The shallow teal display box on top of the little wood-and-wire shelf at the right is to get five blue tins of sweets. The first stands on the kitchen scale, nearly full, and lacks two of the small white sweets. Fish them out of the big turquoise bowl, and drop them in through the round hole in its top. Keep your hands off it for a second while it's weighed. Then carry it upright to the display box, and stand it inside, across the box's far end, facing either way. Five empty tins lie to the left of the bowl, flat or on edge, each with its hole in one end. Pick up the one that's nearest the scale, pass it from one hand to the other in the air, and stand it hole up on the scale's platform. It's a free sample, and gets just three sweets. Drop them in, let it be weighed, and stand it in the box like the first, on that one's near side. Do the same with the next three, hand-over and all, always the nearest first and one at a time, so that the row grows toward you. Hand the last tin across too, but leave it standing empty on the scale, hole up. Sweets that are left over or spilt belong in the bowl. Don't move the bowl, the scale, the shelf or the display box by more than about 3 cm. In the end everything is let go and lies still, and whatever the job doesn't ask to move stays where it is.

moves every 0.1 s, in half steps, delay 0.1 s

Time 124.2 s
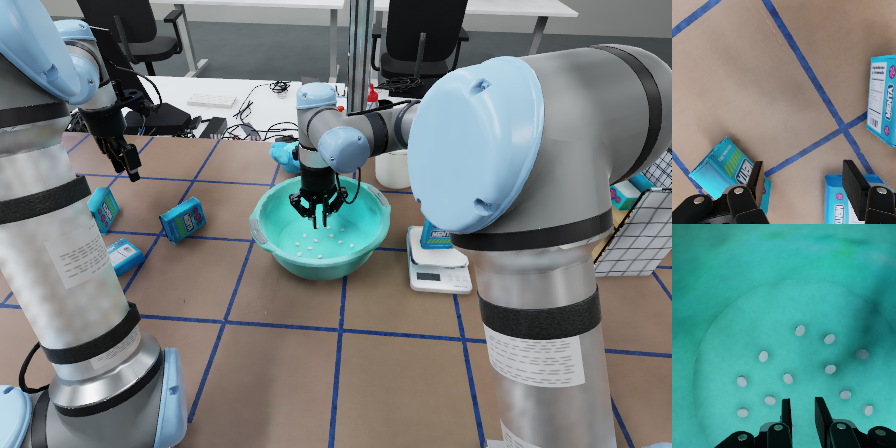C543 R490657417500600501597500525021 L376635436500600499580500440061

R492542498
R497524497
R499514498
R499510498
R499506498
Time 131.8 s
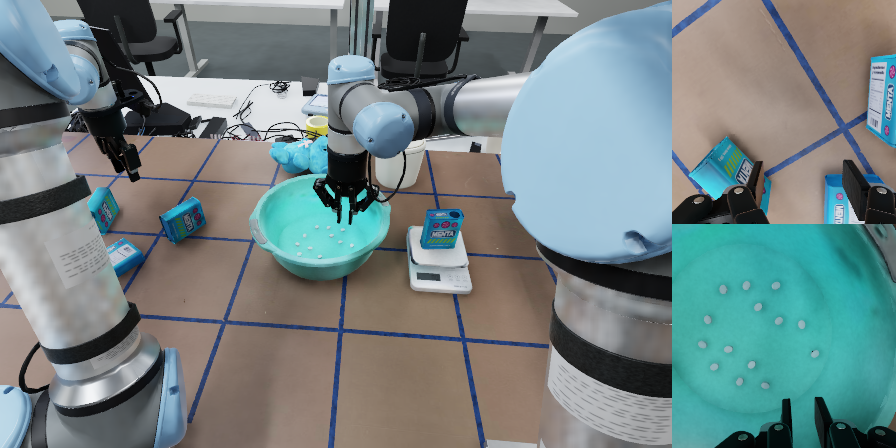C543 R500641401500600500598500478021 L376635436500600499580500440061

R391654483500514500500
R431626488500508500500
R460598494
R479566494
R490540497
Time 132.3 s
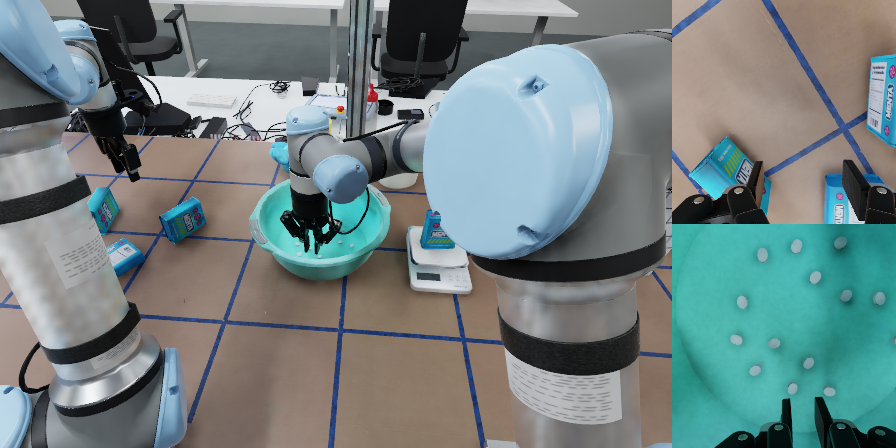C543 R487660399500600500596500473021 L376635436500600499580500440061

R494522498
R497510497
R499504498
hold
hold
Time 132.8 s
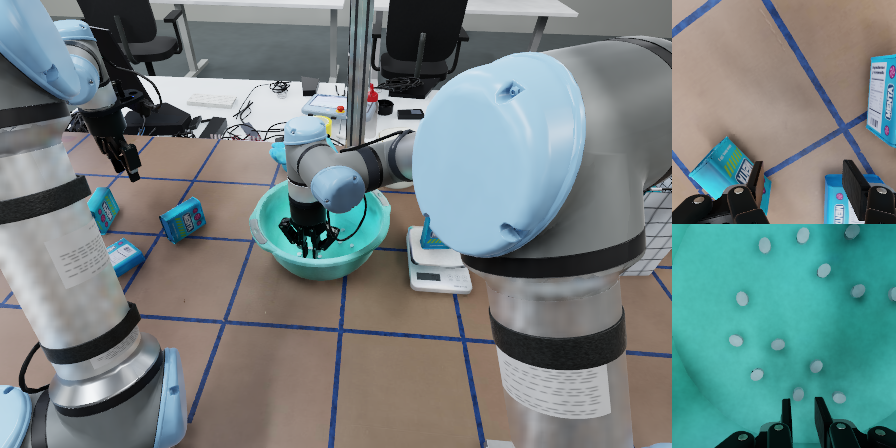C543 R487663398500600500596500473021 L376635436500600499580500440061

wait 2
R499502504
R498506506
R498518506
R498528506
R499532504
R499536504
R502530501
